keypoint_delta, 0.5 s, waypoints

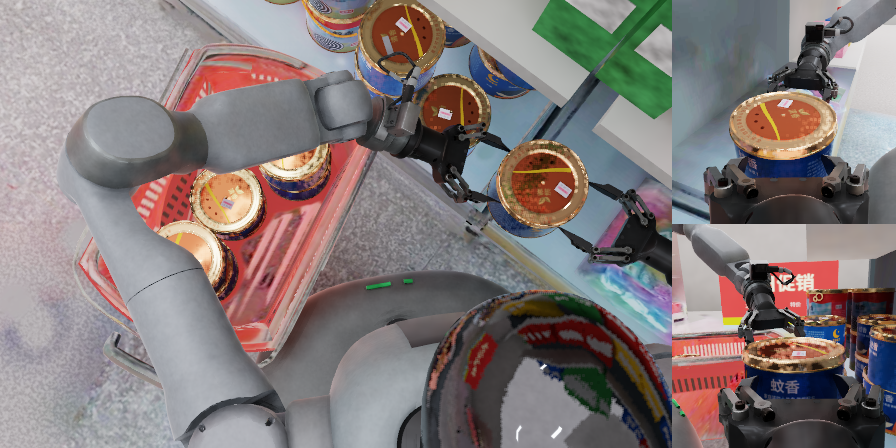R 369 1129 211, -84 11 53, 53 1 85, 83. L 260 1132 258, 87 43 -23, -26 0 -97, 82. Camera 1327, 0 99 16, 100 0 0

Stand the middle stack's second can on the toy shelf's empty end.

R571545512504528489490526487 L588543486496516510490516503
